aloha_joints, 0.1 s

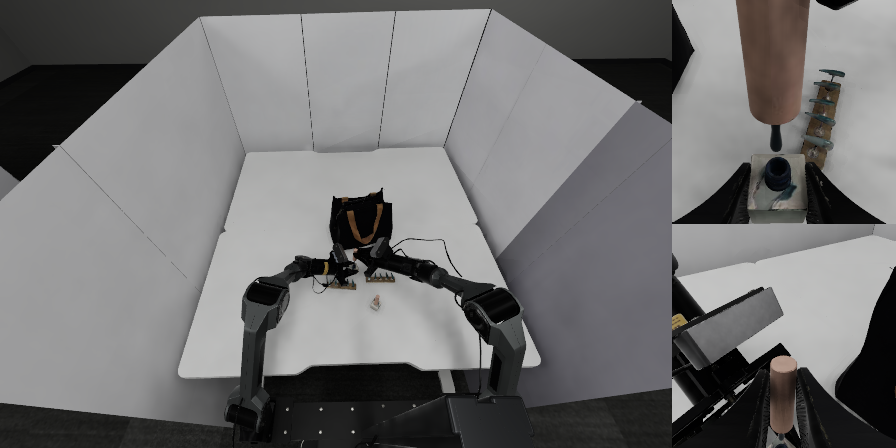R joints 22 117 -70 -63 -40 42, 446 7 182, 49 82 -31, 86 -51 -1, 13. L joints -15 131 -82 94 -45 -55, 449 20 72, 25 -81 -53, -96 -29 0, 27. Camera -56 78 963, 63 0 -78, -1 -100 -2
[-0.259, 2.279, -1.425, 1.641, -0.781, -0.957, 0.27, 0.391, 2.039, -1.218, -1.097, -0.691, 0.734, 0.13]

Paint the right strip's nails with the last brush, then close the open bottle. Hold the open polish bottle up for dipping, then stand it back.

[-0.259, 2.279, -1.425, 1.641, -0.781, -0.957, 0.00, 0.397, 2.062, -1.208, -1.061, -0.682, 0.691, 0.00]
